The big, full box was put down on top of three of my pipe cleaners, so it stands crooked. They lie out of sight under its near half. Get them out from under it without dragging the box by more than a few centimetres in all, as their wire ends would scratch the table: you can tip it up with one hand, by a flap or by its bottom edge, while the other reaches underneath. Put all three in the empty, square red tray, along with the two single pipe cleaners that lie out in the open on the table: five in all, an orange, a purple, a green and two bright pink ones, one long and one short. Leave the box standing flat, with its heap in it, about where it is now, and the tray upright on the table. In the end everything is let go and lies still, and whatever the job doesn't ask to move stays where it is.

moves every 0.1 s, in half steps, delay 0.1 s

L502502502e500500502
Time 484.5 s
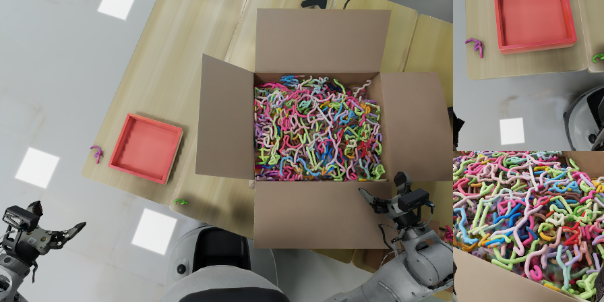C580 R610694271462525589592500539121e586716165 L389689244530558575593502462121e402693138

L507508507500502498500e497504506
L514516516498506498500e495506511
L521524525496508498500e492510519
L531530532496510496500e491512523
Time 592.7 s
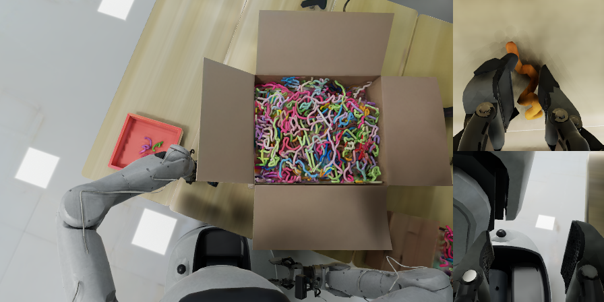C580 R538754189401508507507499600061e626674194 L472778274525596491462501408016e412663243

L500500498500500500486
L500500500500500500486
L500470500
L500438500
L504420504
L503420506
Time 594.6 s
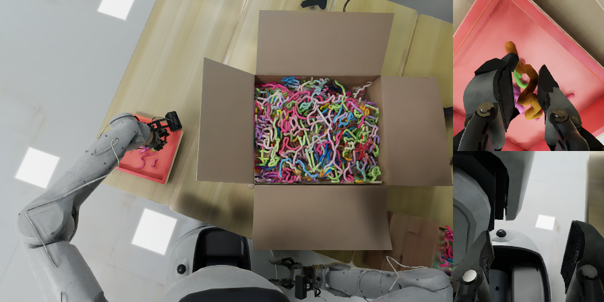C580 R538754189401508507507499600061e626674194 L437755308522596514545502411015e396659235

L492500503
hold
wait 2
L500512500
L500524500
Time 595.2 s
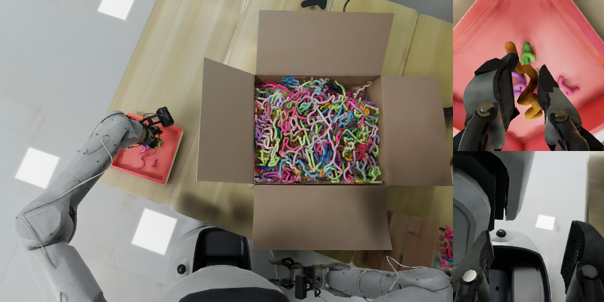C580 R538754189401508507507499600061e626674194 L433755309522596515551501414015e395660235

L498532498
L498532498
L498530498
L498522498
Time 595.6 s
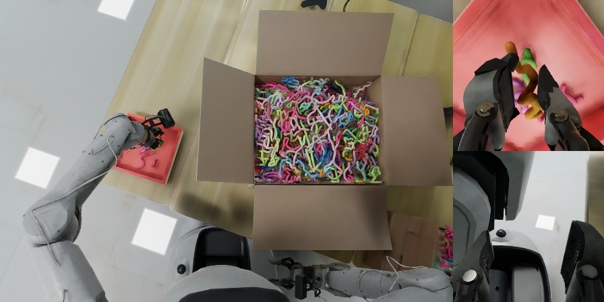C580 R538754189401508507507499600061e626674194 L433761309523596515551501414015e397662235

L498524498
L498528500
L498532498
L498532498
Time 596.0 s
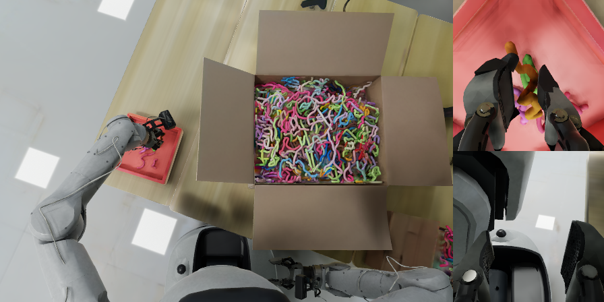C580 R538754189401508507507499600061e626674194 L433766309523596515551501414015e399665236

L498532498
L498524498
L498510498500502500520
L500502500500502500520
